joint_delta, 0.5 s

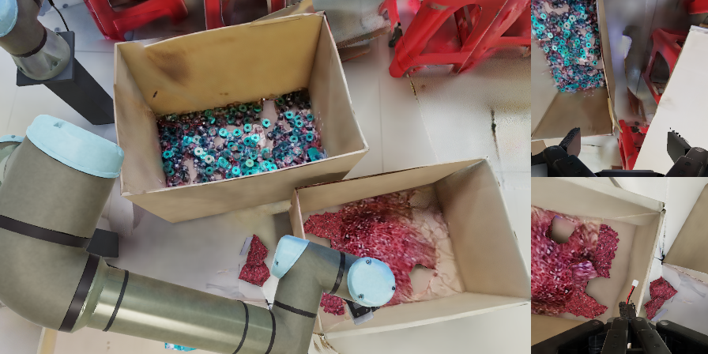R joints 66 -45 73 -116 -91 -129, 724 -450 417, -4 -1 -100, -96 -28 4, 2. L joints 72 -126 111 -104 -83 -14, 377 318 825, 49 -2 -87, 3 100 0, 88. Camera 571 -405 1304, 3 25 -97, 99 -12 0

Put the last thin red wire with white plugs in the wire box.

R566792204482504563499
